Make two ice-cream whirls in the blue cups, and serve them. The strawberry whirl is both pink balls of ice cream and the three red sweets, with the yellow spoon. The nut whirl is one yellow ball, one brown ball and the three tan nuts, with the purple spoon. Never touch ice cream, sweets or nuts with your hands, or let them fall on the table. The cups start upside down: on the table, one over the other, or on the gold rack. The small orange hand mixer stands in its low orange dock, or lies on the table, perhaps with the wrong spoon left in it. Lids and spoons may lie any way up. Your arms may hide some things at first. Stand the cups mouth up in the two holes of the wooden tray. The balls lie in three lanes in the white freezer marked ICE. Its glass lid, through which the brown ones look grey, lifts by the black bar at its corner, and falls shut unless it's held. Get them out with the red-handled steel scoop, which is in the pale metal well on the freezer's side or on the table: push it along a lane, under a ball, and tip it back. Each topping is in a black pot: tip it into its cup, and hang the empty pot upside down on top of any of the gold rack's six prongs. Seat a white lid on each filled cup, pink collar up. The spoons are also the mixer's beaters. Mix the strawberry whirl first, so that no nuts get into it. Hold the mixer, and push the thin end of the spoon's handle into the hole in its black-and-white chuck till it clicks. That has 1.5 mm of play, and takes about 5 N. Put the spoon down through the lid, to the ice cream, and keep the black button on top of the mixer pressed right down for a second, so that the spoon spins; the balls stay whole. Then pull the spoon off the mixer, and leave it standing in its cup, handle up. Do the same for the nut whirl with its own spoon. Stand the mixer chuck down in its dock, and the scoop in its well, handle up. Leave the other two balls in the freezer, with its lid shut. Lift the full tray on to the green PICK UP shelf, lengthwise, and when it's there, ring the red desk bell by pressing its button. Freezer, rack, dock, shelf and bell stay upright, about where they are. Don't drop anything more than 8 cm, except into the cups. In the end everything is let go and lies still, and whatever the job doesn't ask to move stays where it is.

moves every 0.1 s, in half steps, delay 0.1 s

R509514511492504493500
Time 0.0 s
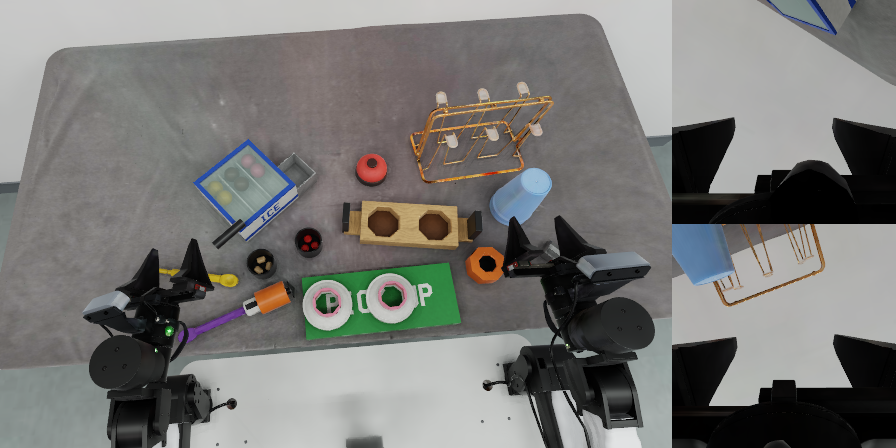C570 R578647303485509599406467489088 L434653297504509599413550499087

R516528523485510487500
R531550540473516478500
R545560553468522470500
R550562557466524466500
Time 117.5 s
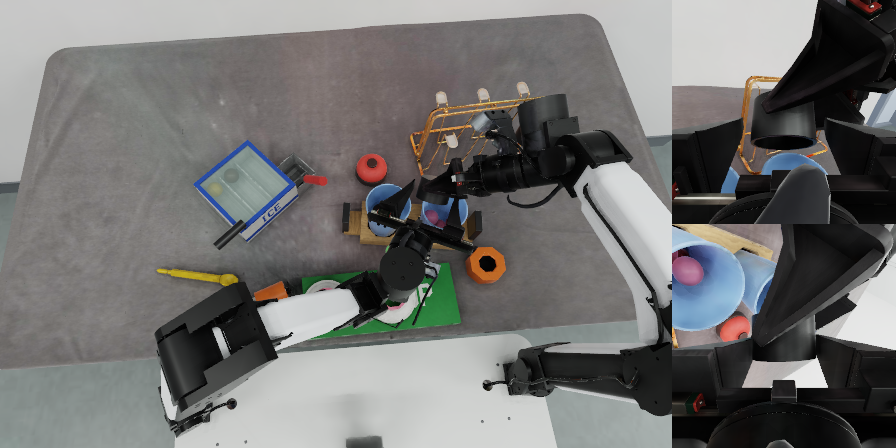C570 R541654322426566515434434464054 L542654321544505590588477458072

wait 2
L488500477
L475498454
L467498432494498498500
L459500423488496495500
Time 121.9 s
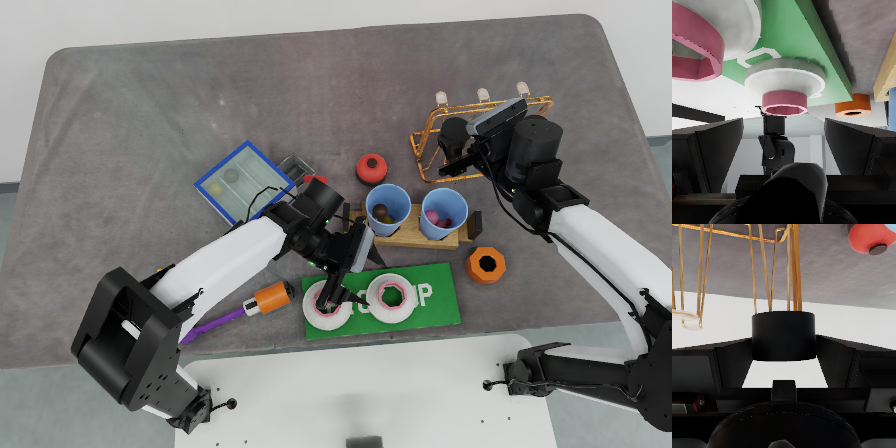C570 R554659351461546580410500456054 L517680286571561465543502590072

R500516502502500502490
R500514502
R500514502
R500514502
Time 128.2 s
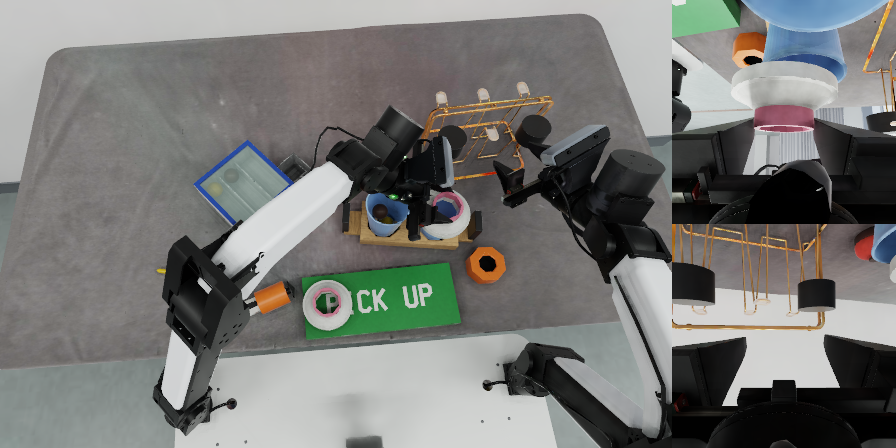C570 R575651335461544581410500456070 L549662316578562489512502599051

L511494517
L511496515500496496490
L509498515
L509494513
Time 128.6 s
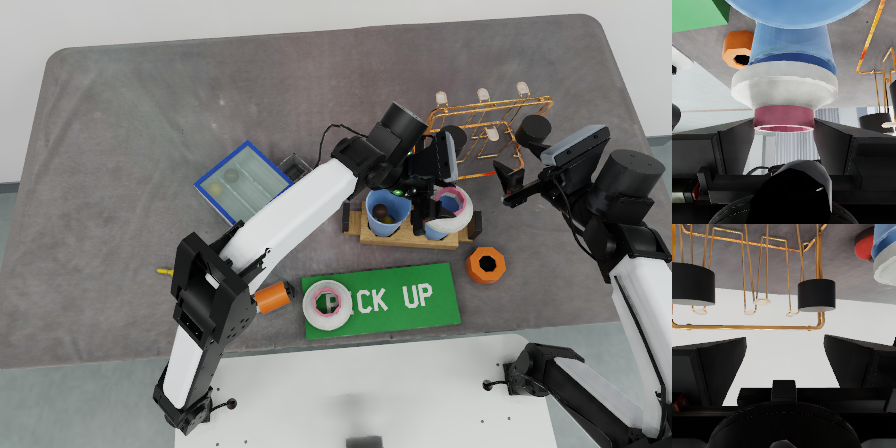C570 R575651335461544581410500456070 L550662318578562491510502599051

L506492506
L504490504
L504492504
L502492504
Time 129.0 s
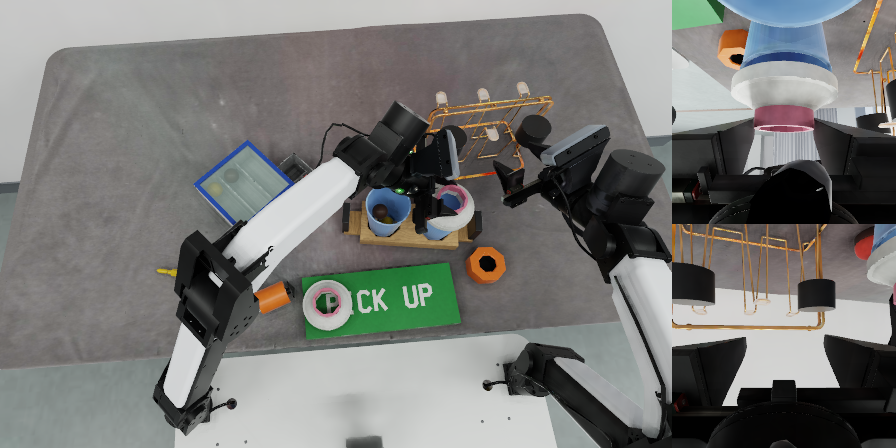C570 R575651335461544581410500456070 L551662319578562492509502600051

L502494502
L502494502
L502494500
L502494500
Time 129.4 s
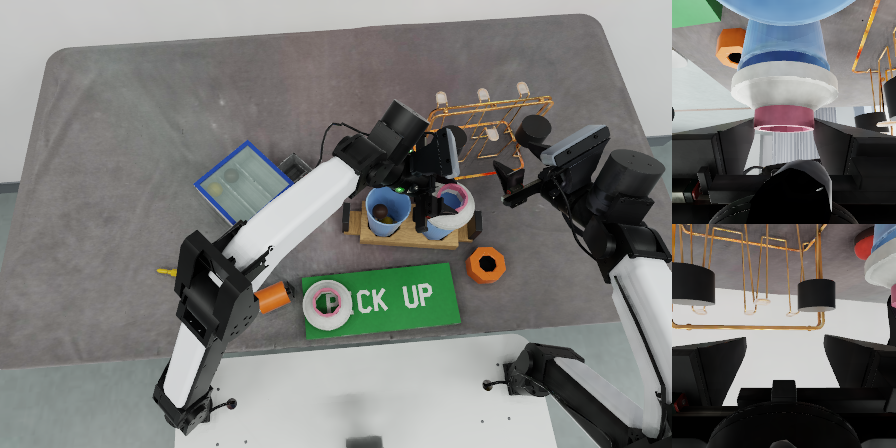C570 R575651335461544581410500456070 L551662320579561492509502600051

L502496498
hold
hold
hold
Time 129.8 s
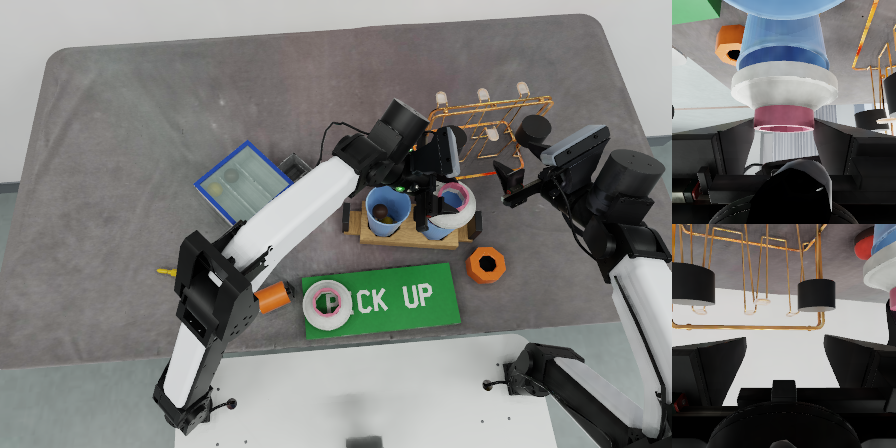C570 R575651335461544581410500456070 L551661320579561492509501600051

L498510500
L498518500498498500490
L498518502
L498508502
L500504502
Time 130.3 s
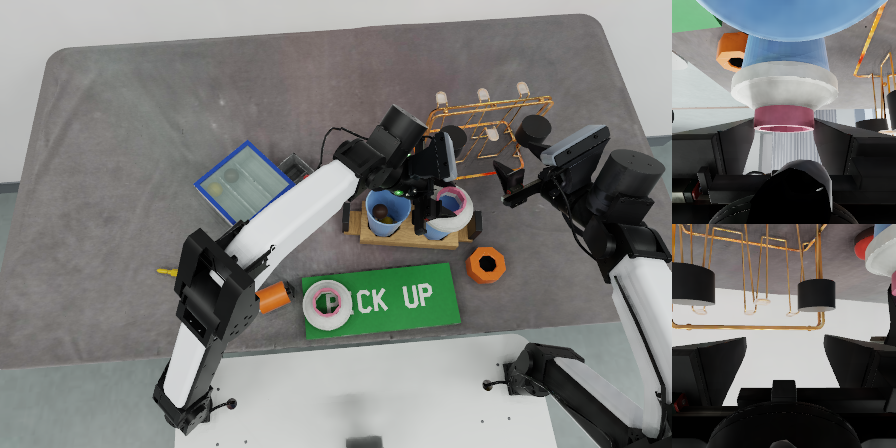C570 R575651335461544581410500456070 L551665320579561491509503600051

L500508502
L500510502
L500512502
L500506502
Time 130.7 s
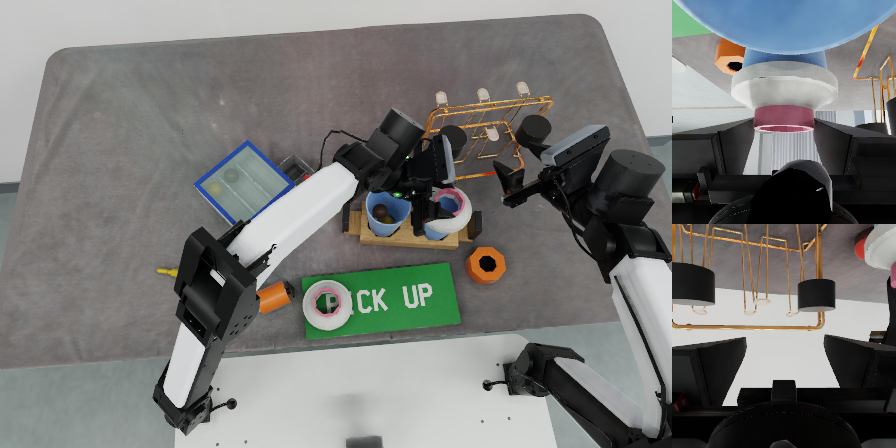C570 R575651335461544581410500456070 L551667320579560492508503600051

hold
hold
hold
L498502500500500500519
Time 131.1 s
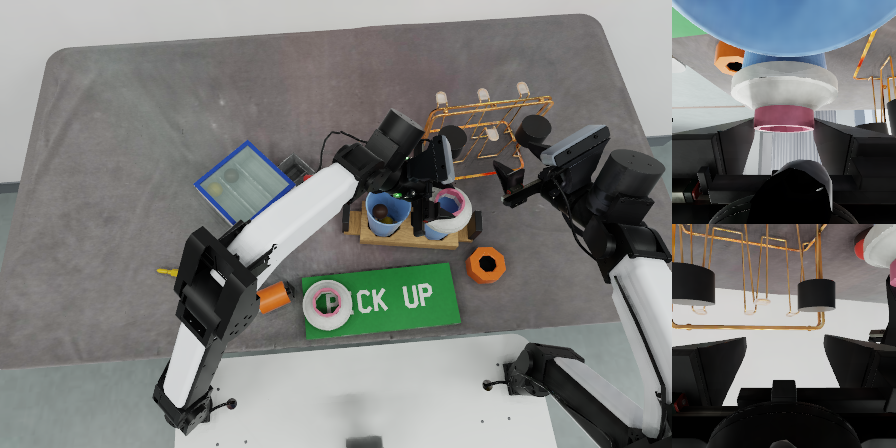C570 R575651335461544581410500456070 L551667320580560492509502600051

L498502500500500500519
L498502500500500500514
hold
hold
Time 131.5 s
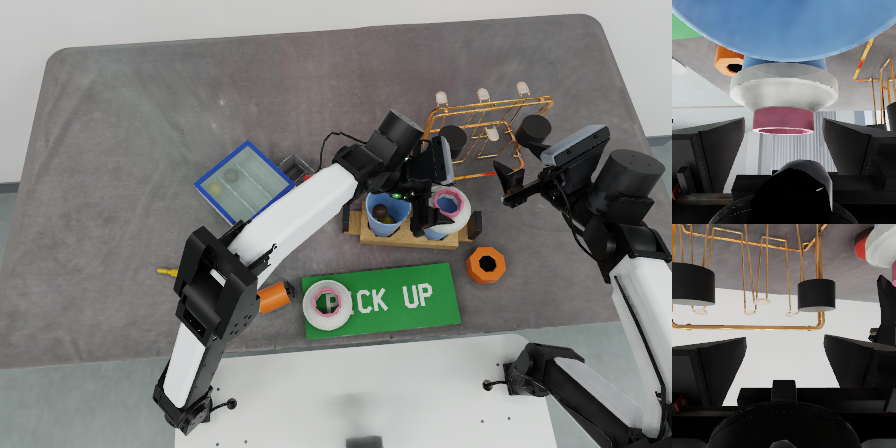C570 R575651335461544581410500456070 L551668320579560492508503600069

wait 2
L482484503
L462470505
L440470496500502500500
L431480483500506502500
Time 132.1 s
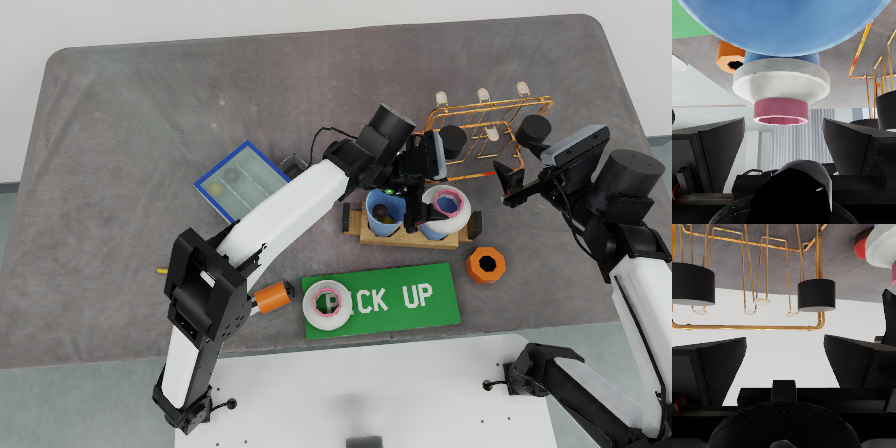C570 R575651335461544581410500456070 L546664321580560493508502600069

L443490480500506504500
L446504470500508504500
L445516458500512504500
L441522452500514504500
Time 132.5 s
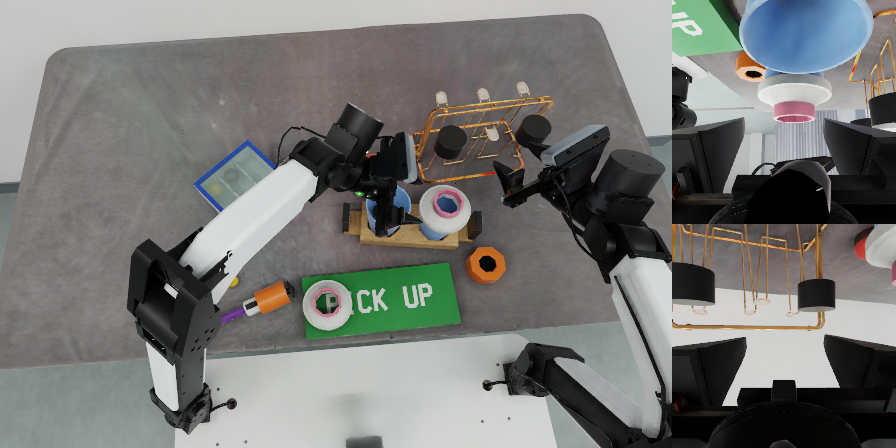C570 R575651335461544581410500456070 L535662317578561490511502599069

L458514467502510502500
L458514467502510502500
L451518461502510504500
L441520454500512504500
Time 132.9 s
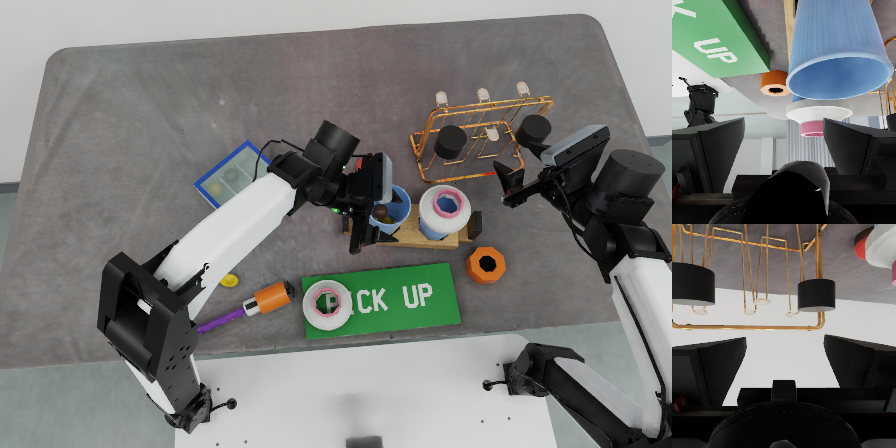C570 R575651335461544581410500456070 L525666310576563486517502599069

L458514465500510502500
L458514465500510502500
L451518459502510504500
L439520452500512504500
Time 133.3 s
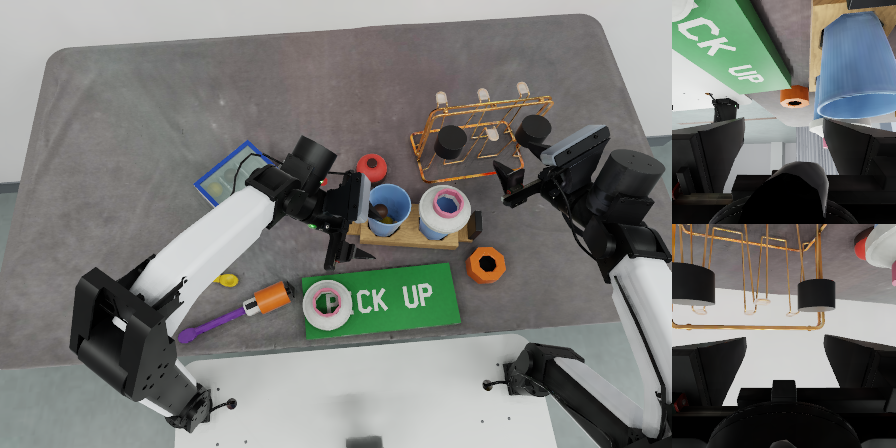C570 R575651335461544581410500456070 L516669303574565483522501598069

L458514465500510502500
L458514465500510502500
L449516456500512502500
L439520450500512504500
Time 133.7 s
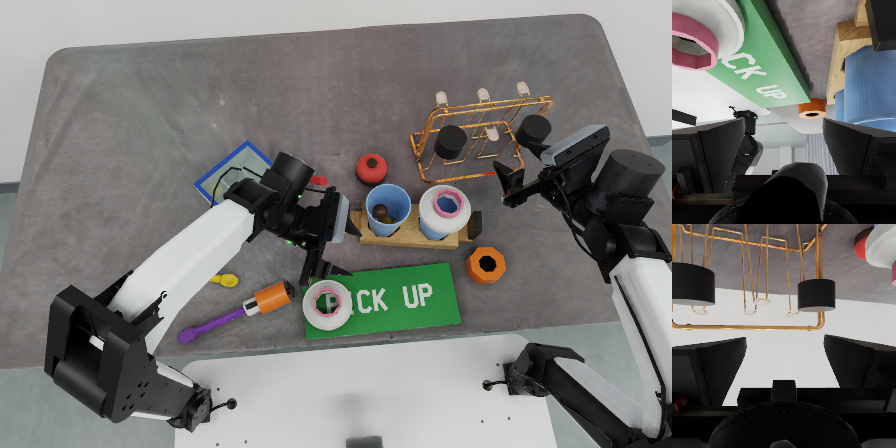C570 R575651335461544581410500456070 L506672297572567479527501596069

L458514463500510502500
L464512468500510502500
L462512467498510502500
L460510465498508502500
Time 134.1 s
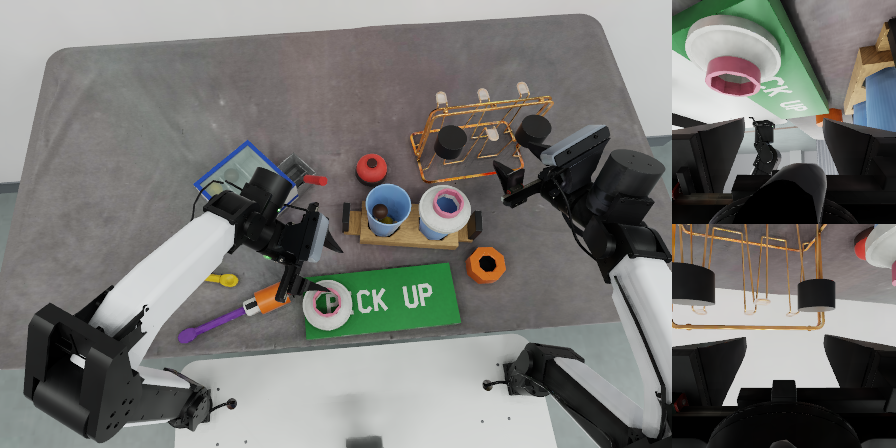C570 R575651335461544581410500456070 L498676290569568476532500595069

L468508470498508502500
L476506474498506502500
L485504481
L485502483
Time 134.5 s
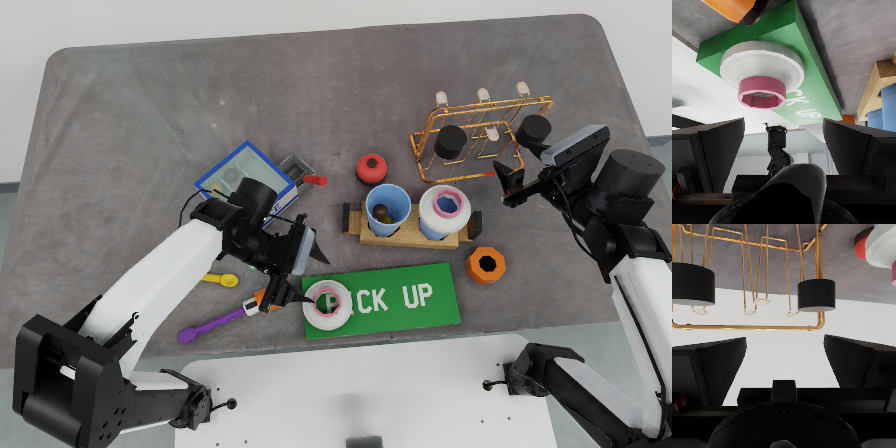C570 R575651335461544581410500456070 L493677286568569474535501594069

L485504483498504502500
L485504483
L485504483
L485504485498504502500
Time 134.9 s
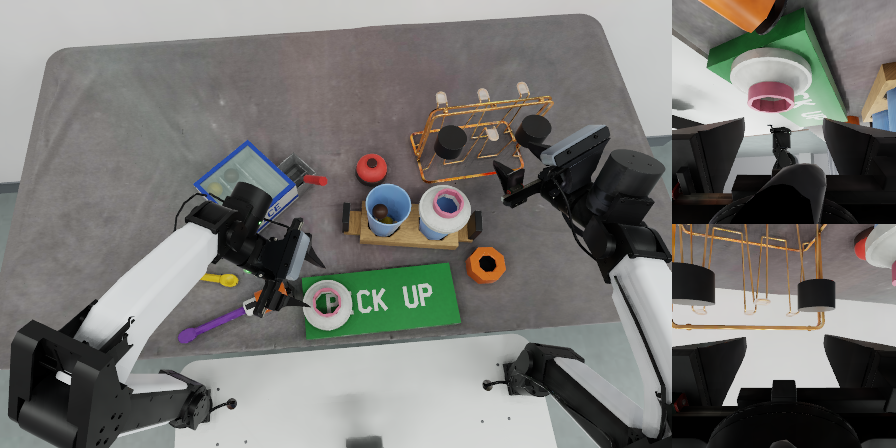C570 R575651335461544581410500456070 L490678285567569474536500593069

L485504485
L489504487
L493502489
L497500492
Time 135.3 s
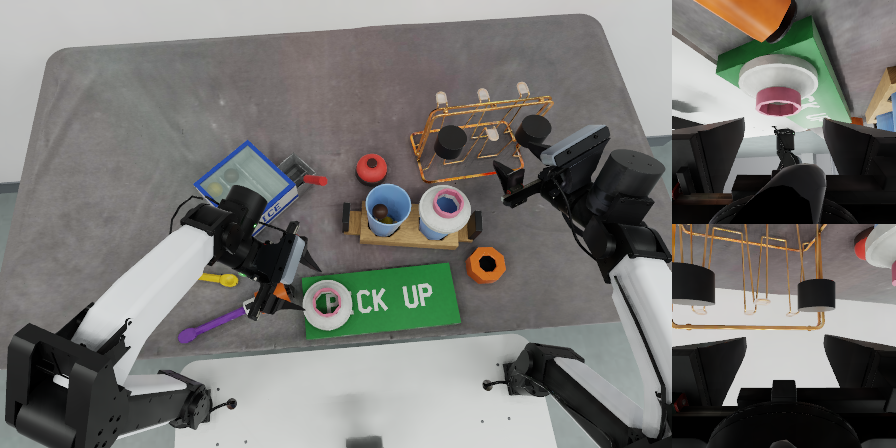C570 R575651335461544581410500456070 L489679283567569473538500593069

L497500492
L497500492
L496500494
hold
